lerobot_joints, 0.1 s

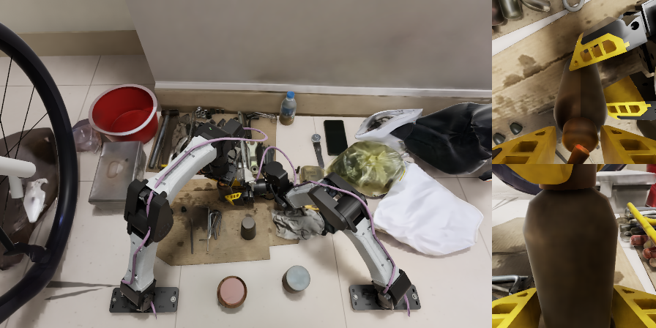R joints 41 145 80 55 -52 -8, 343 113 53, -6 99 -10, 100 6 0, 47. L joints -34 122 114 -81 -1 -12, 342 128 134, 2 0 -100, -39 -92 -1, 32. Camera -104 44 994, 51 1 -86, -1 -100 -1
{"right_j1.pos": 41.4, "right_j2.pos": 144.8, "right_j3.pos": 80.2, "right_j4.pos": 54.9, "right_j5.pos": -51.5, "right_j6.pos": -7.8, "right_grip.pos": 50, "left_j1.pos": -34.2, "left_j2.pos": 122.1, "left_j3.pos": 113.7, "left_j4.pos": -81.0, "left_j5.pos": -0.7, "left_j6.pos": -11.5, "left_grip.pos": 33}

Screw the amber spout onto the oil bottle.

{"right_j1.pos": 41.4, "right_j2.pos": 144.8, "right_j3.pos": 80.2, "right_j4.pos": 54.9, "right_j5.pos": -51.5, "right_j6.pos": -7.8, "right_grip.pos": 44, "left_j1.pos": -34.2, "left_j2.pos": 122.1, "left_j3.pos": 113.7, "left_j4.pos": -81.0, "left_j5.pos": -0.7, "left_j6.pos": -11.5, "left_grip.pos": 28}
